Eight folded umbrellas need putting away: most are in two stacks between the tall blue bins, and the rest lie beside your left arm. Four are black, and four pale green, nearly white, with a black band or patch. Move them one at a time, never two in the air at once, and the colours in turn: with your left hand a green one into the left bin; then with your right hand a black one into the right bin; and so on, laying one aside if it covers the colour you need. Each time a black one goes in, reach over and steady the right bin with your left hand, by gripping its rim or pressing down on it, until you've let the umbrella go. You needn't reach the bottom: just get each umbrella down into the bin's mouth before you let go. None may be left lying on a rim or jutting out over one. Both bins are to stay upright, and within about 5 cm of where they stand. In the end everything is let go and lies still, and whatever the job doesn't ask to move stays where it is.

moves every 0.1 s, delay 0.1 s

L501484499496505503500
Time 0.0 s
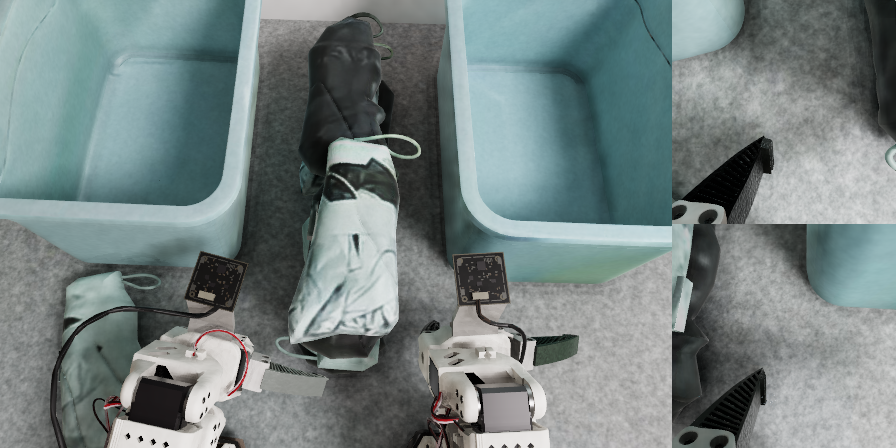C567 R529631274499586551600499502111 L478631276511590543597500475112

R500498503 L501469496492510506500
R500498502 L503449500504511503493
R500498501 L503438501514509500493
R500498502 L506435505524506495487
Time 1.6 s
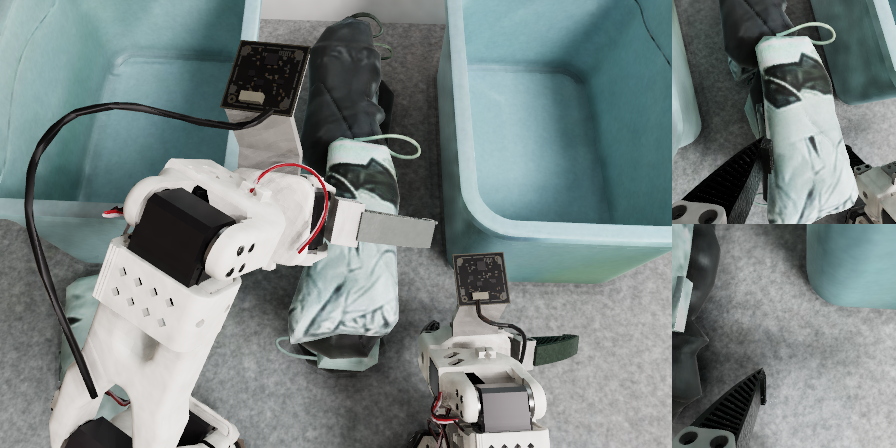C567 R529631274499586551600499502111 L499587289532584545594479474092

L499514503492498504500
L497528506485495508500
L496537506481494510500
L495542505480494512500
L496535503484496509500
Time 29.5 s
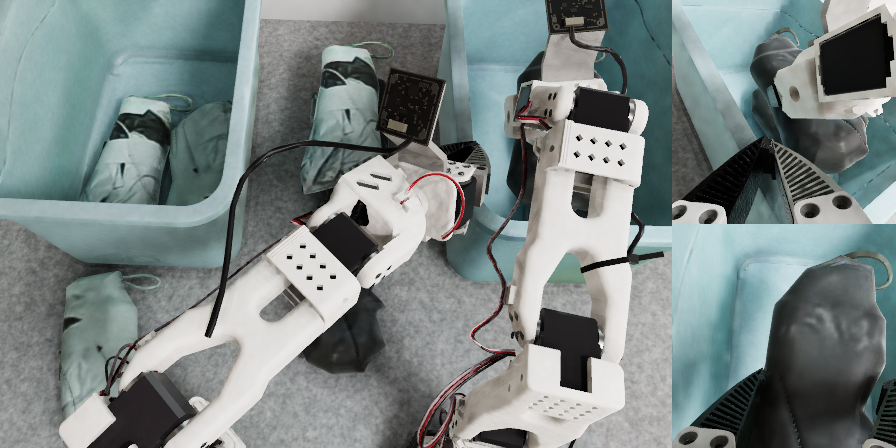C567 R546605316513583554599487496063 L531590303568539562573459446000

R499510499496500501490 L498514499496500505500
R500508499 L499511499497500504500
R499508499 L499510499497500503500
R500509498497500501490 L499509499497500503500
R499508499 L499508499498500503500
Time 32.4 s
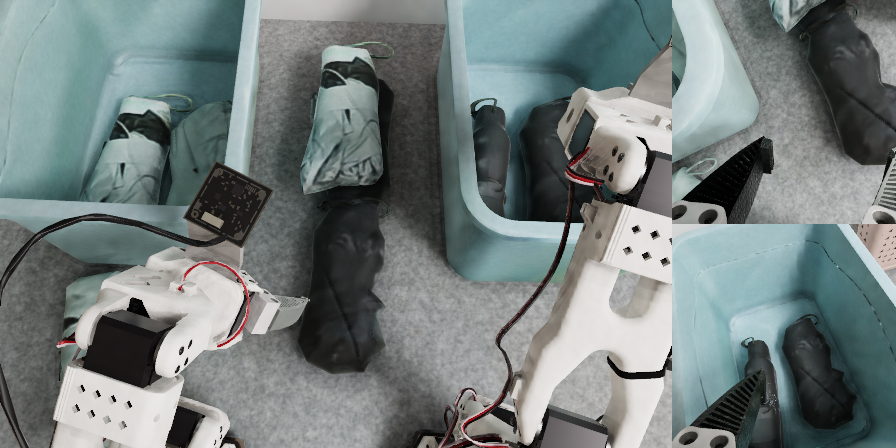C567 R550584303525566571593505463084 L478605281510587548592510462070

R500503499 L454499488503475510520
R501502499 L457498489503474509510
R501502500 L458498491502474509505
R500501500 L459498491501474508500
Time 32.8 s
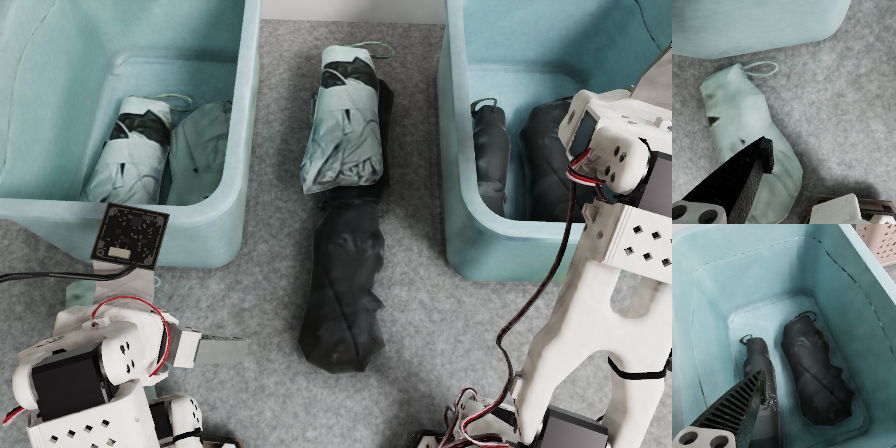C567 R550585302525567570593504463084 L459612273485593533598517497090

L460498492500477507500
L460498494501480507500
L466495496502486508500
L471492498503492508500
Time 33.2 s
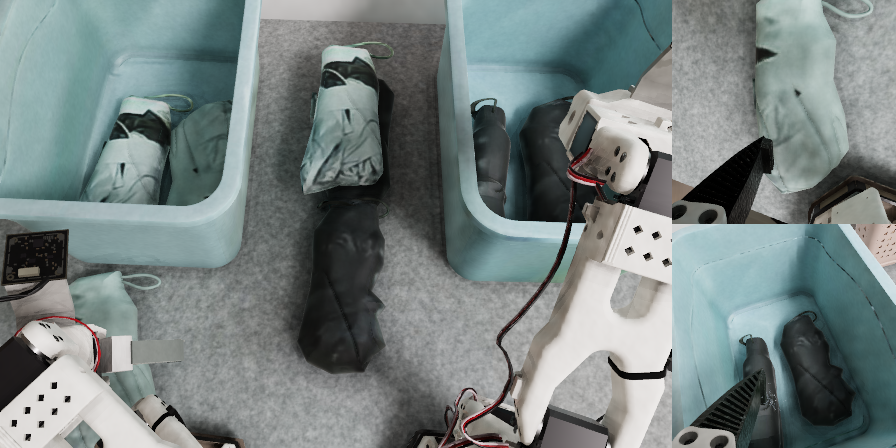C567 R550585302525567570593505463084 L446618266481597514596515523090

L479488503505496510500
L485485507508499512500
L487483508508500513500
L487483508508500513500
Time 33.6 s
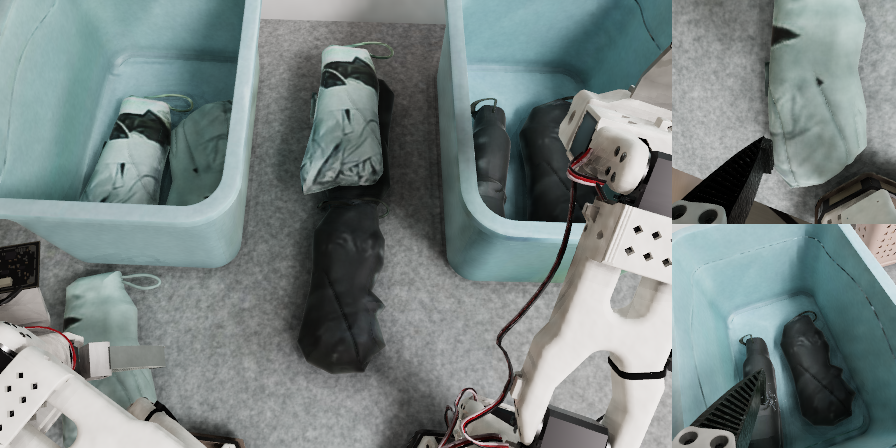C567 R550585302525567570593505463084 L445619265484598510596513526090

L487484508508500512500
L487484508508500513500
L491487506506500509500
L494492504503501506500
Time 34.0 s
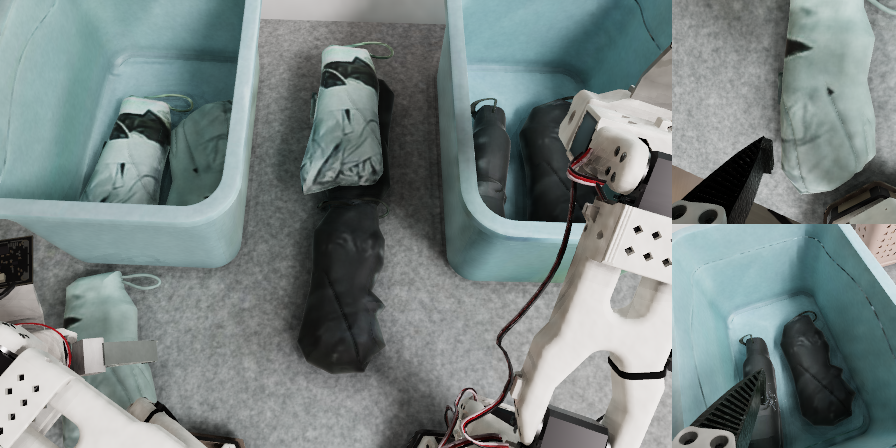C567 R550585302525567570593505463084 L442616266477596515595519527090

L496495502502501504500
L499497501
L499498501
hold
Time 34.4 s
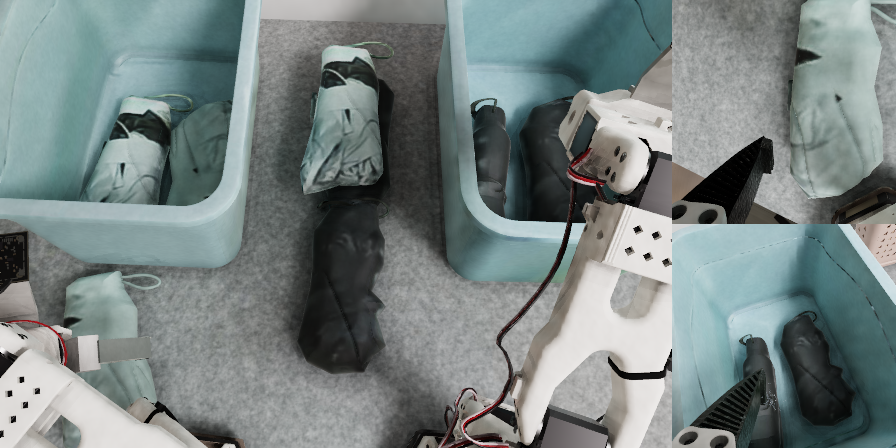C567 R550585302525567570593505463084 L441615267474595516594521526090

hold
hold
L497514503497503497500
L494528507495507495500
L497539505493508493500
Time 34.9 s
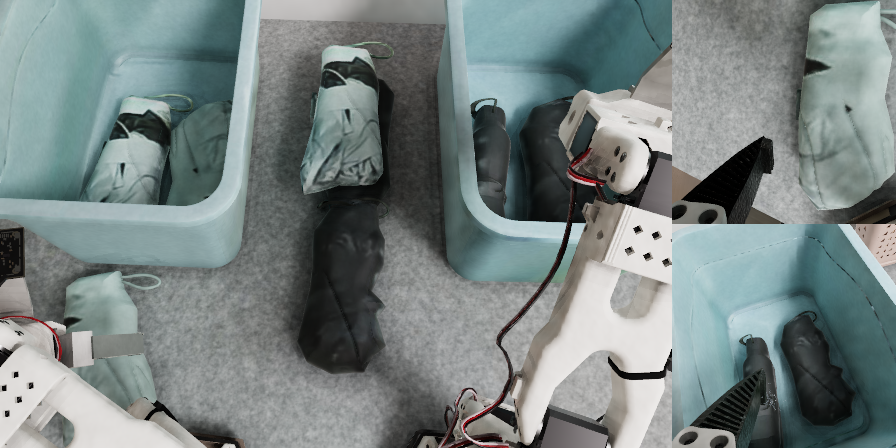C567 R550585302525567570593505463084 L439619268474595516595522523090

L498542505494507494500
L501534502496505495500
L504526500497503497500
L507515500499503498492
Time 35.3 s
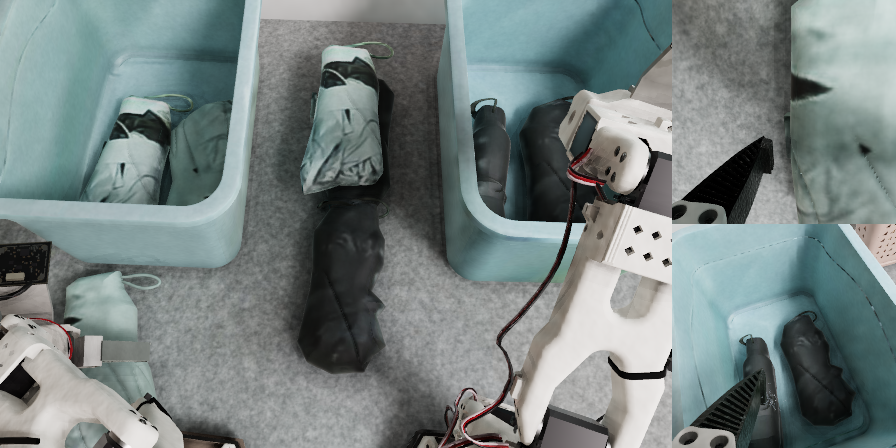C567 R550585302525567570593505463084 L437633271479597514597519516090

L512507499498504498492
L508504499499503498460
L503502499499501499460
L501502499500500500469
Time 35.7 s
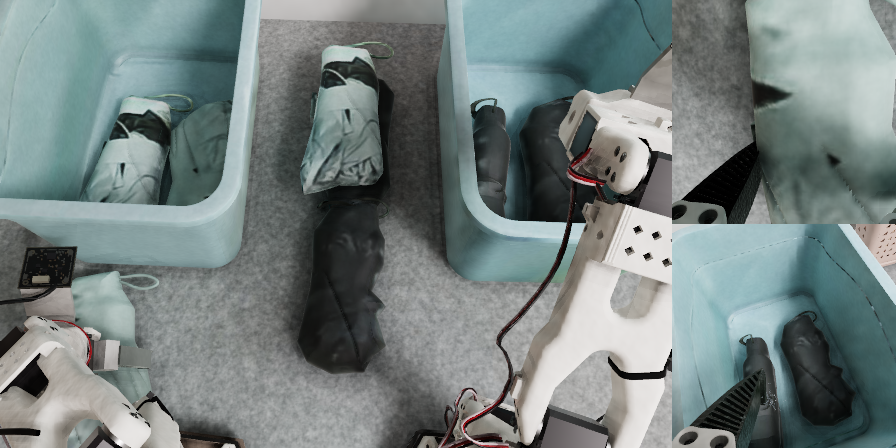C567 R550585302525567570593505463084 L440635271482598513598517510067

L500501499500500500475
L500501499500500500477
L500501499500500500477
L501501499500500500477
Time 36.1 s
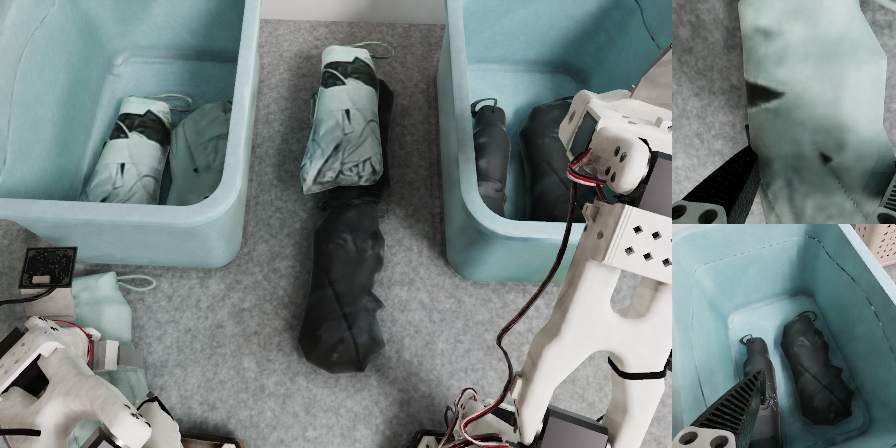C567 R550585302525567570593505463084 L440635271482598513598517510065

L500488493500500502490
L499475486500500505490
L498469485501499507490
L496466487501499508490
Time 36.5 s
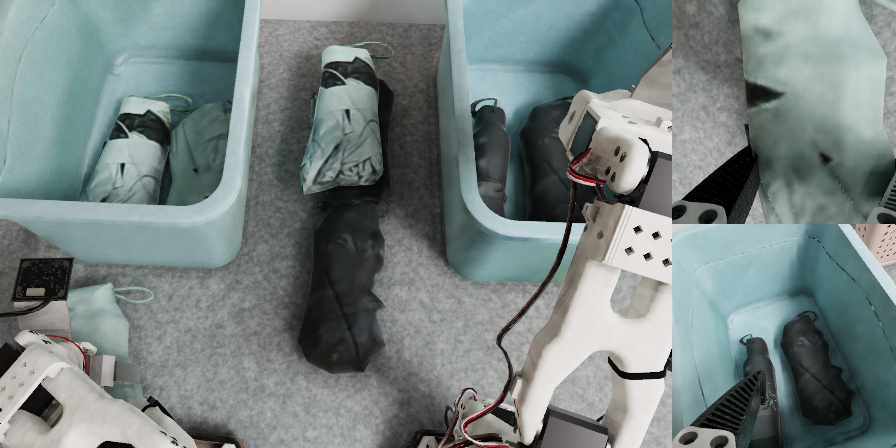C567 R550585302525567570593505463084 L441629265479597511597520511065

L496475493501500506490
L495483498502500506490
L497491500501500503490
L497493502502500503490
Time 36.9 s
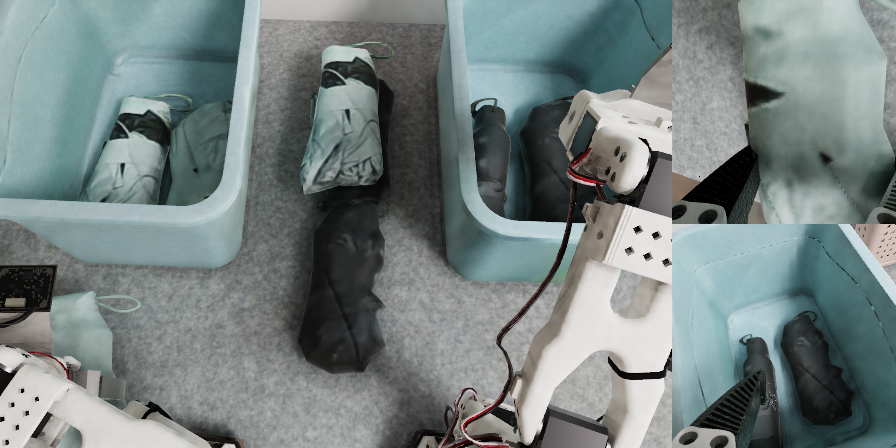C567 R550585302525567570593505463084 L440623262476596511597523511065

L498494502501500503490
L498495502
L498495502
L498495502
L498496501
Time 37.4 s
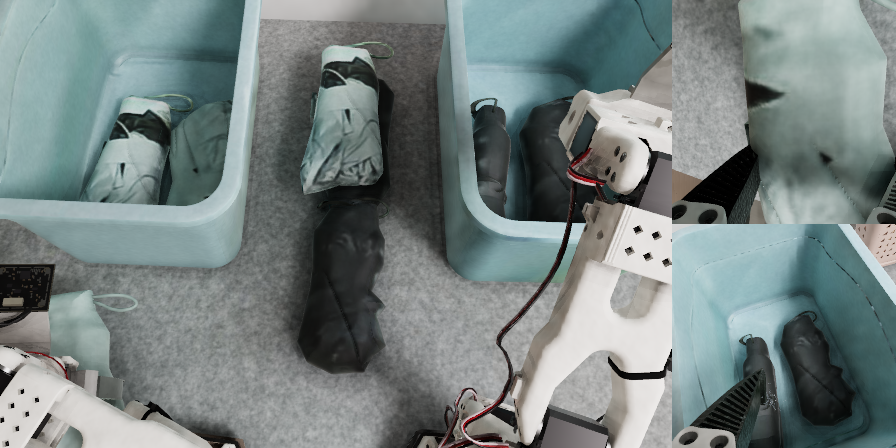C567 R550585302525567570593505463084 L440622262474596511596525511064

L499498501
hold
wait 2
L498488497503494504490
L495477494506487508490
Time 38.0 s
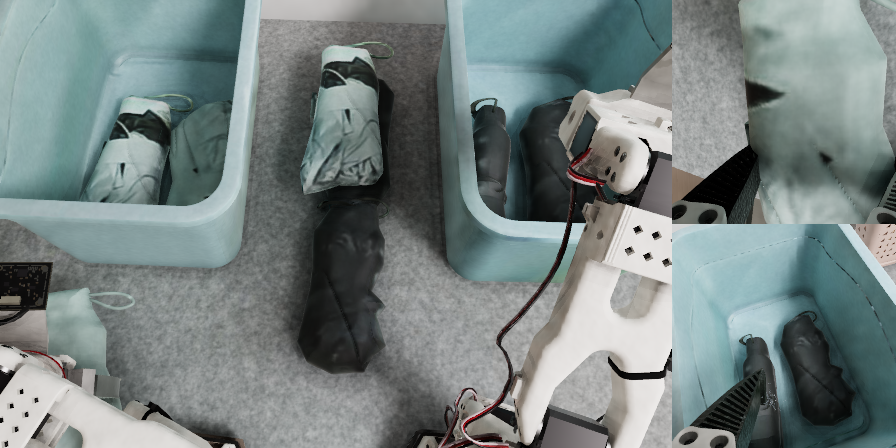C567 R550585302525567570593505463084 L440620262472595512596526513064

L491463492510481513490
L490454491512478515490
L489446496515480518490
L490442501517484519490
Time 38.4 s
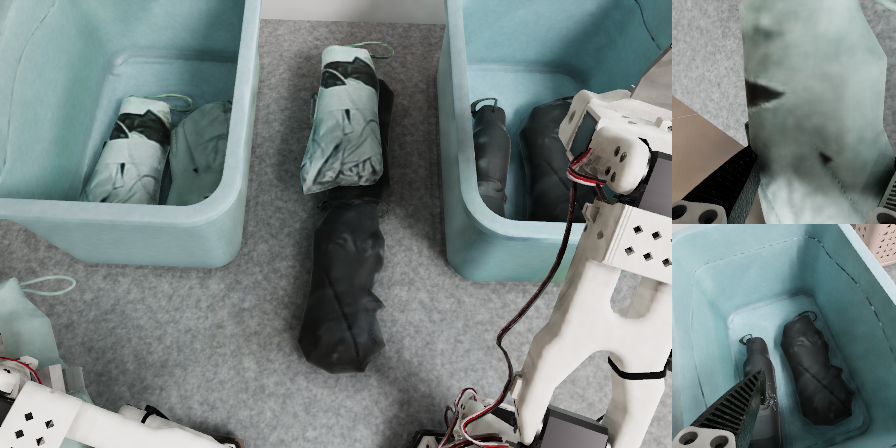C567 R550585302525567570593505463084 L436604259453587515583538541064

L493442515518495517490
L497444526519505515490
L501452540518516511490
L504460549516522508490
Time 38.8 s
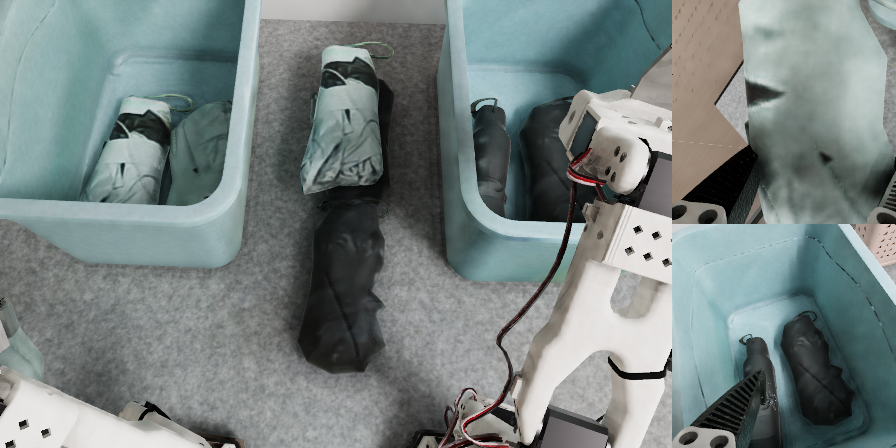C567 R550585302525567570593505463084 L434578269435566538574542553064

L507470555515523503490
L507474558515521502490
R485503491498499505500 L508486560511519499490
R470507482495498511500 L510495561509517497490
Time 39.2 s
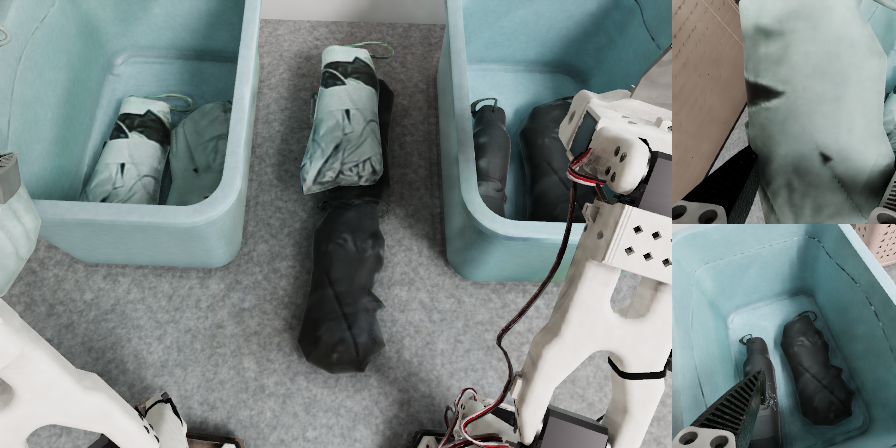C567 R548585301523569569592507461084 L437568294451555568587535534064

R455513473491495515500 L509514556501514496490
R447518468487493517500 L507527550495512496490
R446525471485489515500 L504543537488509495490
R447531475484486512500 L503551528484508496490
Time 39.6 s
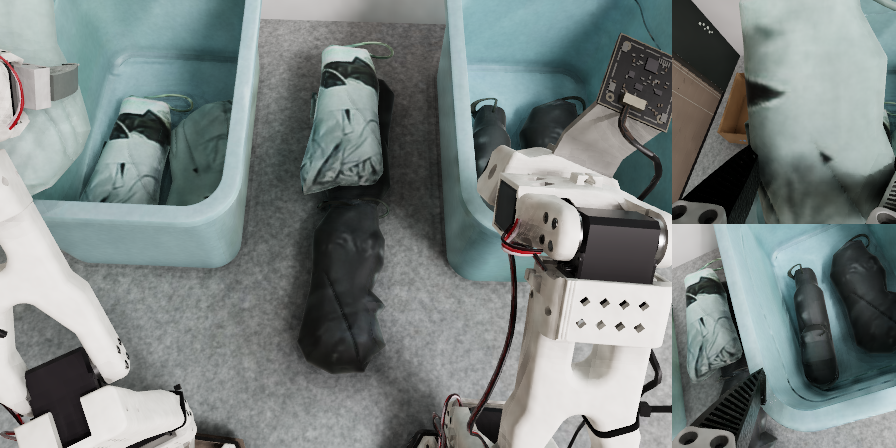C567 R527591289499581558592523469084 L440580314468563571594530515064

R448539483481485508506 L501549519483507497490
R450542492482485503506 L500546512483506498490
R455538499485488501500 L500532508489505499490
R461535502487492498500 L501525505492504499490
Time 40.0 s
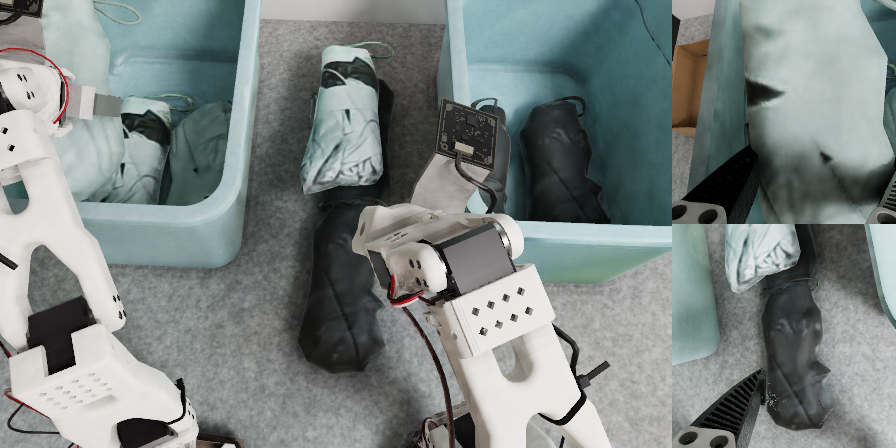C567 R509604284484591538595525480089 L440597320476578557596527503064

R471526503491495498500 L501511503496503500522
R480517502494498499500 L501502502499501500521
R489507502 L501498501501501501516
R495500502 L502504499
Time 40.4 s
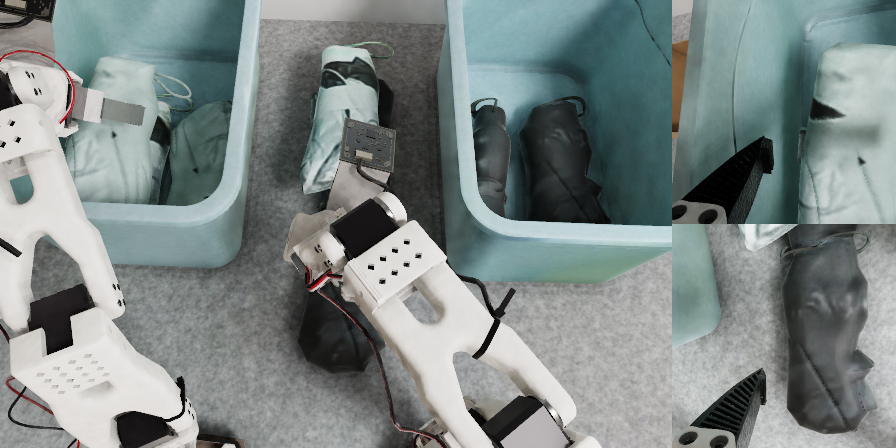C567 R498615284486596523597518482089 L440599321476579557596528500084

R497498502 L502507499497501499500
R498499501 L501507499497501499500
L502508499496501499500
R498500501 L501505500
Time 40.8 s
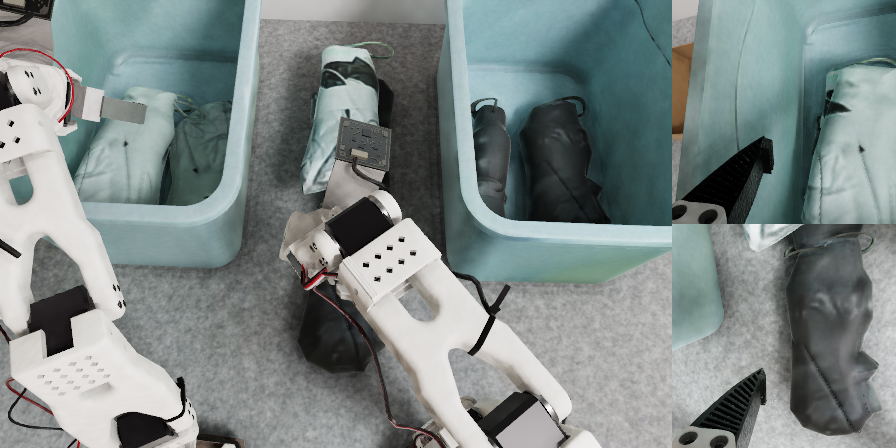C567 R498614285486596524597519482089 L440599321477578557596529500084

L500503500
L500503500
hold
hold
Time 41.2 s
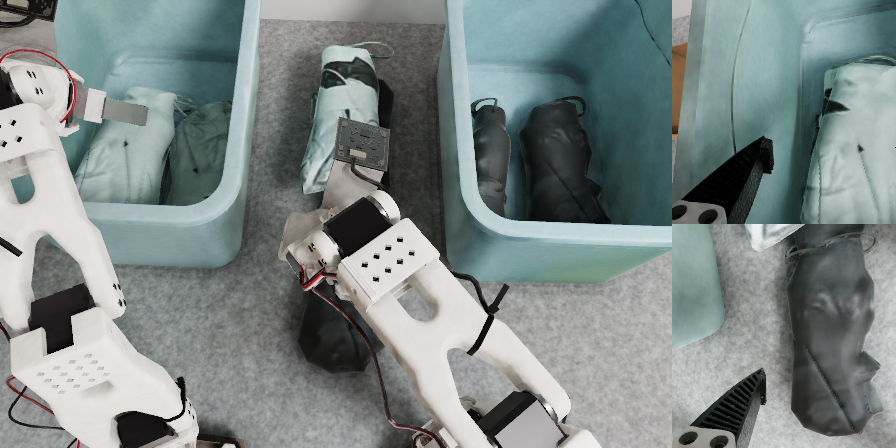C567 R498614285485596524597519482089 L440600321477579556596528499084

hold
hold
hold
hold
R502514502499495497500 L509491494504497497500
